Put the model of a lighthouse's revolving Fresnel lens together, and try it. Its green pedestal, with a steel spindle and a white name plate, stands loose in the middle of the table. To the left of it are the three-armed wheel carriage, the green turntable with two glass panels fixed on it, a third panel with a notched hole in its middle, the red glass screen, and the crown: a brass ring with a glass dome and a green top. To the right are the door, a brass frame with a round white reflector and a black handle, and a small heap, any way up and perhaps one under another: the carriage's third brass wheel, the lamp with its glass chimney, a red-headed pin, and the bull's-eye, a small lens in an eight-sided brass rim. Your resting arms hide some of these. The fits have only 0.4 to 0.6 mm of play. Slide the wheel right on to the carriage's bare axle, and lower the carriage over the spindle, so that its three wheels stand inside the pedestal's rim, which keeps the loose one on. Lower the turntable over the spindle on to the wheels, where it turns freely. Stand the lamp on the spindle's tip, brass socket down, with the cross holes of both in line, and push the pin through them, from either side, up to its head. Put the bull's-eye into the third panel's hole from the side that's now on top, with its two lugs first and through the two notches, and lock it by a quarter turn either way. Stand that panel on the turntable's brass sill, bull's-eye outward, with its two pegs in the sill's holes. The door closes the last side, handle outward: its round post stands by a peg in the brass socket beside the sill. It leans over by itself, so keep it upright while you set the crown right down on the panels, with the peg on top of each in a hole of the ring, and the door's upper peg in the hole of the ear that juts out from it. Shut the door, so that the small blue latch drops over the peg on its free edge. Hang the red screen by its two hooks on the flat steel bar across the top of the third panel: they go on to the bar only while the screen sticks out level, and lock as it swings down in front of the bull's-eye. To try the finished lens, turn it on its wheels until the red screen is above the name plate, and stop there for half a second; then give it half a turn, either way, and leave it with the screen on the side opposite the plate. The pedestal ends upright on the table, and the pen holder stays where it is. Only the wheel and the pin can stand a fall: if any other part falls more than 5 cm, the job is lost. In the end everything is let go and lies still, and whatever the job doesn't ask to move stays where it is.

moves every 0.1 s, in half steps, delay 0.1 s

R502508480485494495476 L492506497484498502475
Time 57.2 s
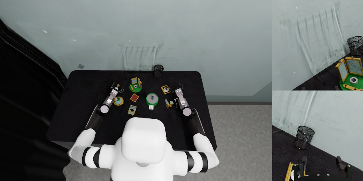C559 R572778426476506597590464524068e602755285 L460783430537510592586535462068e408758295

R504518461471486491476 L485510493468494503476
R509516453469484489485 L481502494466494504484
R509516451469484489500 L483502494466494504500
R507516451469484489500 L481502496466494504500
R509514453469484489500 L481498496468494503500
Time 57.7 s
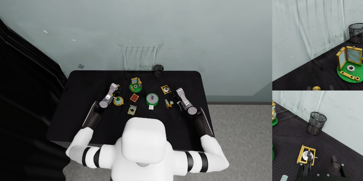C559 R572783416466533588583467544045e611748281 L456787428531538587587525457044e405755296

R507514453469484489500 L482498498468494503500
R507512455469484489500 L482498498466494504500
R507514455469484489500 L482498498466492504500
R507514455469484487500 L482498500468492503500
R507514455469484489500 L484500500468494503500
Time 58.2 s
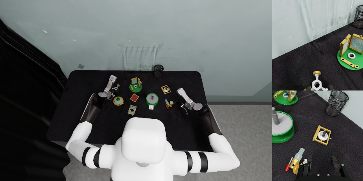C559 R573789403459561568573477565045e619738281 L451790426524566571589514457044e404752304

R506512457469484489500 L486504499466494504500
R508506477481490492500 L494498503482496500500
R508502483485492493500 L501502510490498499500
R507510473481490494500 L499516506488498501500e501482528
R507508475481490494500 L499514508488498501500e501478528
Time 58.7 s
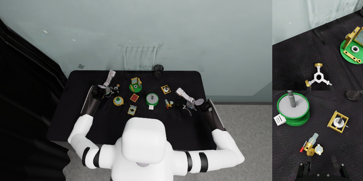C559 R574792394457577547563489577045e623732285 L448792425521579557591506458044e407748313

R507504487489496495500 L495508507494498503500
R507502491491496495500 L496500504
R505506485489496495500
R505504489492496497500
R505506487492496497500 Le488486505
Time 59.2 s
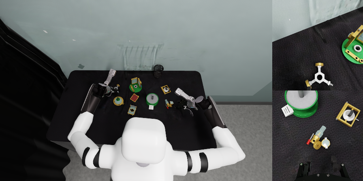C559 R574794389457583536559495581045e623729288 L447794426519582554591506459044e407746316

R507506487489496495500 Le486482505
R507506487489496495500 L494500503
R503502494494496497500
hold
hold
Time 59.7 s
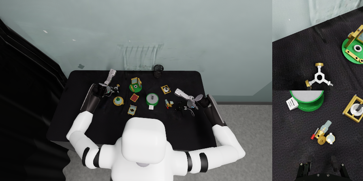C559 R575795386459587528556500583045e623728291 L448794426520582554591505459044e405745316

hold
hold
hold
hold
hold
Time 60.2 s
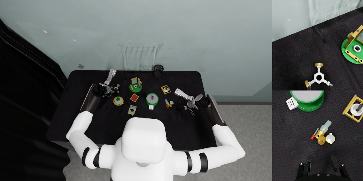C559 R575795386459587528556500583045e623728291 L448794426520582554591505459044e405744317

R498500500505488491500
R496500500510476483500
R490498501514470478500
R492496503514470478500
R490496501514470478500
R492496503514470478500
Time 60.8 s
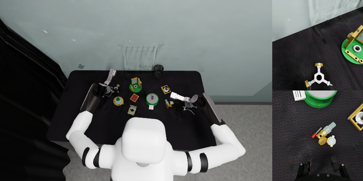C559 R574795387467590528535484592045e623726293 L448794426520582554591505459044e405744317

R492496501514470478500
R494496501514472478500
R492498499512472479500
R492498499512470479500
R490496501514470478500
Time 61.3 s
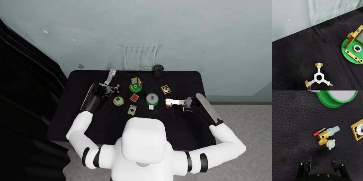C559 R573795387478592532505468595045e624724295 L448794426520582554591505459044e405744317

R492498501514470478500
R492498501512470479500
R492498501512472479500
R490496501514470478500
R490498499514470478500
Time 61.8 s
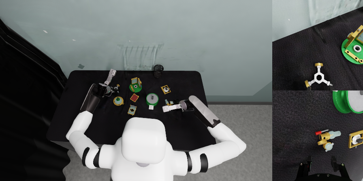C559 R571795388487591539472459587045e624723296 L448794426520582554591505459044e405744317

R492500501512472481500
R492500501512472481500
R494504503508480485500
R494510503505488491500
R493512507503490494500
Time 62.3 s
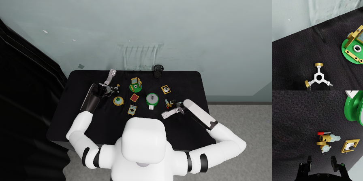C559 R570796389493588546447458573045e624722297 L448794426520582554591505459044e405744317

R494512505503492494500
R496506502
hold
hold
hold
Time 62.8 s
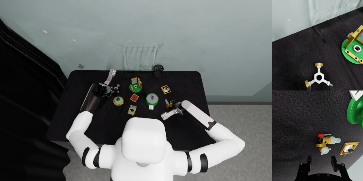C559 R569797390494588547443458571045e623723298 L448794426520582554591505459044e405744317

R497518508 L503520514
R495530515 L509536525
R499530510498498500500 L512534519498502500500
R499524508 L512526517e508490519
R501520510 L510522517
R499518506 L505522514
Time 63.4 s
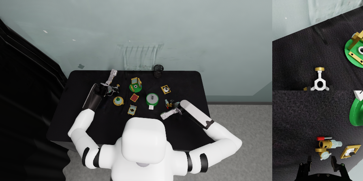C559 R568803393494588547442458570045e621726300 L449800431520582554591506459044e408743320

R501516506 L509518511
R500512502 L509512507
R500510502 L509510505
R500510504 L507510507
R500512504 L507512507
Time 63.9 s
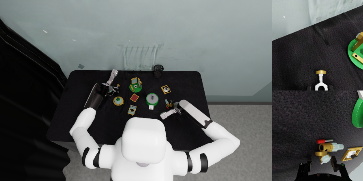C559 R568805394494588547442458570045e620727301 L450804434519582554591506459044e410743323

R500512504 L509512507
R500508502 L509510505
R500504500 L506504501e499492506
L504500500e494492505
hold
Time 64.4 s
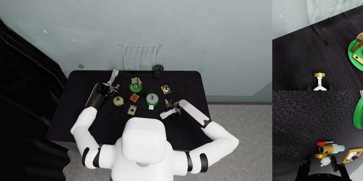C559 R568807395494588547442458570045e619728302 L451806435520582554591506458044e411743324

hold
R500502500500500500460 L502500502500502498460
R500500500500500500460 L504500500500502498460
R500500498500500500469 L498500500500500500469
R500500500500500500474 L500500500500500500471
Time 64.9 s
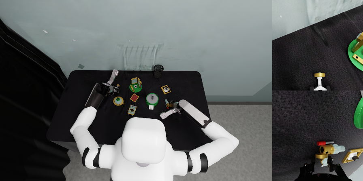C559 R568807395494588547442458570027e619728302 L451806435520582554591505458030e411742324

R500500500500500500474 L502500500500500500471
R500500500500500500474 L502500500500500500471
hold
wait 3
R498480498502500500490 L512478495498498496490
R496462498504498500490 L521456490497498492490
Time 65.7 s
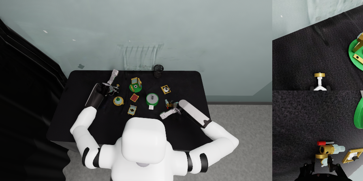C559 R568807395494588547442458570027e619728301 L451806434520582553591505458030e411742324

R492454503512494499490 L539450486497494486490
R490458505518494496490 L548460479494490485490
R490468499518494496490 L556470476494492483490
R485476495518492496490 L558472476492494481490e514516495
R485478493519490494490 L558474474492492481490e515516494
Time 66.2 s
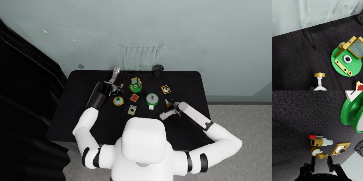C559 R565798395493582557438452562027e622726299 L462796429528582550593491464030e413746323

R481476492519490494490 L560472474492490481490
R487486493512494497490 L542480482495494486490
R487486495514494499490 L544480481494494485490e512510497
R488478497520492496490 L552476477492490483490e515512494
R483478492519490494490 L560474474492492483490
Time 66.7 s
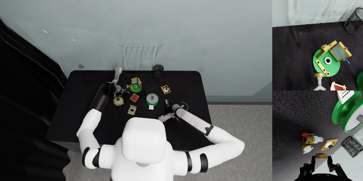C559 R562792395492572569432445548027e623725295 L475791423537581546592474472030e418750321

R489486493514494497490 L544482481495494486490
R487486493514494499490 L542482482494494485490
R485478495518492496490 L552476477492492481490e506506495
R483476494519490494490 L565472471492490479490e502502498
R489486495514494497490 L534484482497494490490
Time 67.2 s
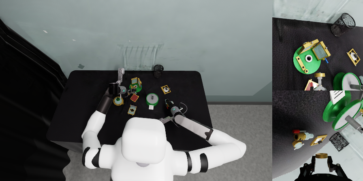C559 R558787394489560579427441534027e624724292 L489785417546577543589457481030e424754319

R489488493514494497490 L538484482495494488490
R485478495518492496490 L552478475490492483490e506502499
R483478494520492496490 L565470471492492479490e506502499
R489486495514494497490 L537482484497494490490
R487488493512494497490 L540484482495494488490
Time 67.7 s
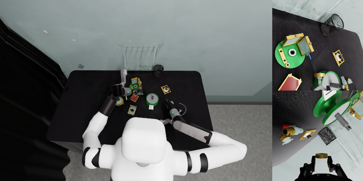C559 R554781393485547587423440520027e625724290 L501779411553573542583445490030e426755319

R486478497520492496490 L554478474490492483490
R481476494522490496490 L565472469490492479490
R489488493512494497490 L542480480495494486490e510506495
R489486495512494497490 L542482480495494486490e508506495
R486476497520492496490 L550478477492492483490
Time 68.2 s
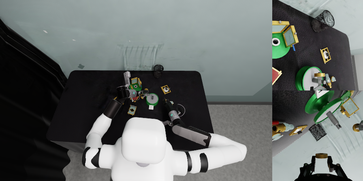C559 R550776393480533592419441504027e625725289 L514774405560568542575433500030e431759317

R485478495522492496490 L565474469492492479490
R492490497512494497490 L544484477495494486490
R483482496518492496490 L517494490
R476466497529488493490 Le489494507
R471468493531486493490 Le485492510
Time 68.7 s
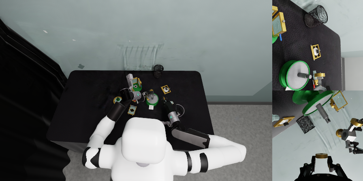C559 R546769392474517595417445488027e625726289 L523771401565563541567426506030e435760315

R473466493531486493490 L496500502
R473466493533486492490
R475468495531486493490
R484484498517492494490
R486486499516494496490
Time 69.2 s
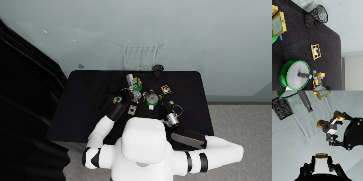C559 R539760390462491592417459462027e623729289 L523771401565564541568427506030e433759316

R482484500518492496490 Le485490510
R484488500516494496490 Le483490510
R490492501510496499490
R490500503
R491506507504500500490
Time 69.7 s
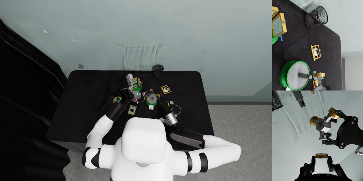C559 R535757390458482589418465454027e621732291 L523770401565563542568427506030e431759317

R489506507
R489508507504498500490
R489506507
R494504505 Le487492507
R496498502 Le489492507
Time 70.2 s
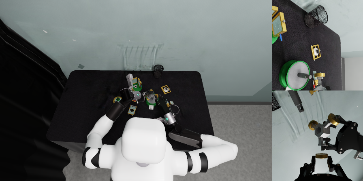C559 R533759392457480588419466453027e619734292 L523771401565563541567426506030e431758317

hold
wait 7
R498498502
R496496502498500500490
R498496502
R500494500
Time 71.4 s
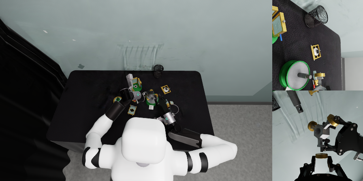C559 R532759392457481588419466453027e619735293 L523771401565563541568427506030e430757318

hold
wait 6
R500502502
R498504502
R498504502
R496504502
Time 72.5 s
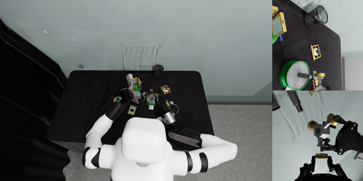C559 R532759392457481588419466453027e619735293 L523771401565563541568427506030e430757318

R496504502
R494504501
R494504501
R496504502
R496504502
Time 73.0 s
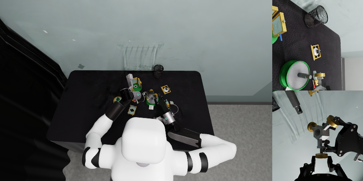C559 R532759393457481588419466453027e618735293 L523771401565563541568427506030e430757318

R496504500
R496504500
R496506502
R496506502
R496506502
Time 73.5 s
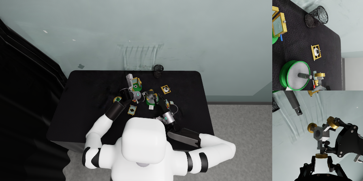C559 R531760393457481588419466452027e618736294 L523771401565563542568427506030e430757318

R496508502
R494508505
R494510505
R494510505
R496506502
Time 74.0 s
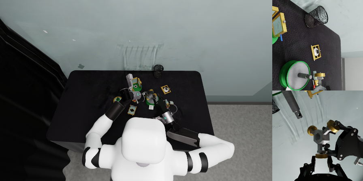C559 R530761394457481588419466452027e617737294 L523771401565563542568427506030e430757318

R498504502e495510494
Re495508494
R500500500
hold
hold
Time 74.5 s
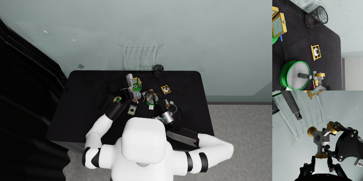C559 R530762394457481588419466452027e616738294 L523770401565563542568427506030e430757318

hold
R500500500500500500518
R500500500500500500518
R500500500500500500515
hold
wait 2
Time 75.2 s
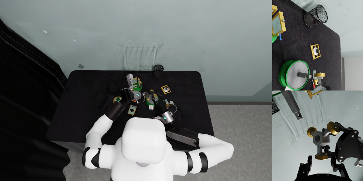C559 R530761394457481588419466453044e616738293 L523770401565563541567426506030e430757318

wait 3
R510506481
R520512462496500502500
R525518465487502507500
R522516480479502514500
R519510492474504519500 L502502504507510509490
R518510500470504519500 L507506505514522521490
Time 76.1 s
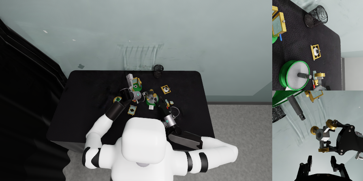C559 R535764389459487591421455458044e620735289 L523771401565564541569427505030e430757319

R515506505470504521500 L511504507517526524490
R517504506472504521500 L511504509516526522490
R517502506472504521500 L509504509518526522490e496468537
R519502508472504521500 L507504509519524524490e498466536
R517500508472504521500 L507504509517524524490
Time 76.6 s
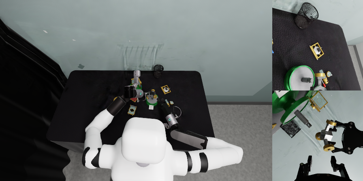C559 R539769389464507593431430479044e623730287 L525773402560571537580444478030e429751326

R519500508472506521500 L511504509517526524490
R517498508472506521500 L511504509516526522490
R517500508472504521500 L513504507516526522490
R519500510474504521500 L511504507517526524490
R521500510474506521500 L513504507516526522490e498446538
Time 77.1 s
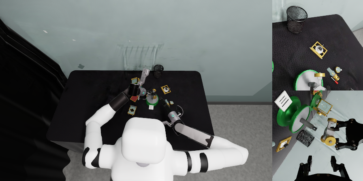C559 R543771390464527589447415504044e626725285 L526774405552578536582467453030e431743334

R519500510472506521500 L513504507516526522490e494438541
R519500510472504519500 L501506514519524526490
R519500512472504519500 L505506512517524524490
R524502514472506521500 L509506507516524522490
R524502514472506521500 L508514503512518517490e501448526
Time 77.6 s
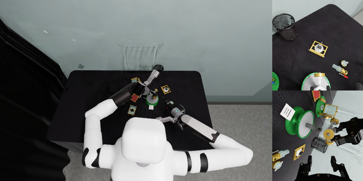C559 R547774391460545579467412534044e628720284 L529776407543582537571494430030e432732342

R524504514472506519500 L506524501507512513490e498450522
R524502514472506519500 L495518509507506509490
R526502513472506519500 L495506507
R526502513472506519500
R524504514472508519500 Le495474509
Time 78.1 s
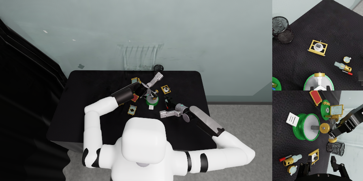C559 R550777392453557567483420557044e628718285 L530779407541583538567501426030e432725345

R522504516472508521500 Le495468511
R520502514472506521500 L496498504
R522502514472506521500
R520502514472506521500e490520515
R520504514472506521500e488524519
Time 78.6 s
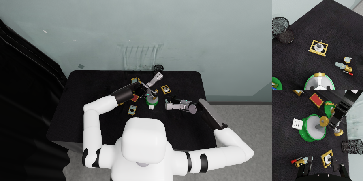C559 R555779393445565552500437578044e627719288 L529779407541583538567501426030e431722346

R518506514470506523500 Le497472508
R520508514470506521500 Le497470508
R518504516472508521500 L494498505
R518504514472508521500
R517504512470506523500
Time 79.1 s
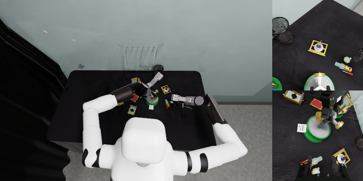C559 R559782394434566536514463592044e624724294 L530779407541583538567501426030e431719347

R518504514474506521500
R516502514478506516500
R509502511481504514500 Le499480506
R509502511481504514500 Le499480506
R511504511480504516500
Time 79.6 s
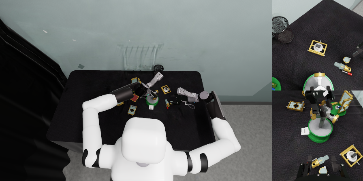C559 R563783395425561524521488597044e620728301 L530779407541583538567501426030e431717347

R511504511479506514500
R505502508489504507500
R501498506e501490508
R498496504e504490504
R504498504
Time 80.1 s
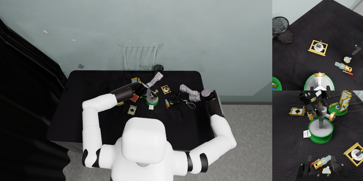C559 R564784396420557519524501597044e617729305 L529779407541583538567501426030e431716347

R504498504
hold
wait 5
L498502500
L498504498498500500490
L498508498
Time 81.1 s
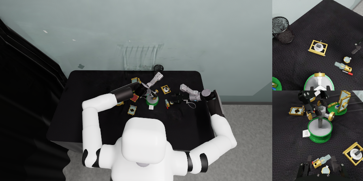C559 R564784397421557520524500597044e617728305 L529779407541583538567501426030e431716347

L498512498
L500516500
L500518500
L500514498
L502514498
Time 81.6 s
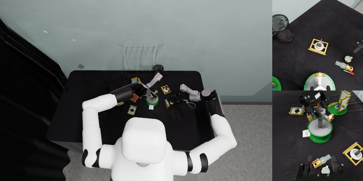C559 R564784397421557520524500597044e617728305 L529782407541583538567501426030e431717347

L502516498
L502514498
L502510498
L502506498
L502506498
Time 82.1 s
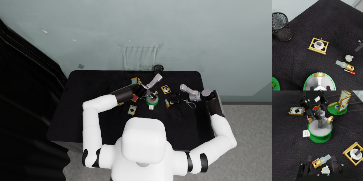C559 R564784397421557520524500597044e617728305 L529784407541583538567500426030e431718347

L502506498
L502508498
L502508498
L502508498e502494502
L502508498
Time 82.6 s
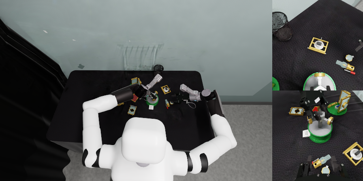C559 R564784397421557520524500597044e617728305 L529785407541583538568500426030e431718347

L500506500
L500508498
L500512500
L500516500
L500516498
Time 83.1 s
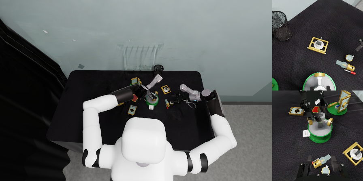C559 R564784397421557520524500597044e617728305 L529786407541583538567500426030e431717347

L500516498
L500518500
L500516500
L500516498
L500516498
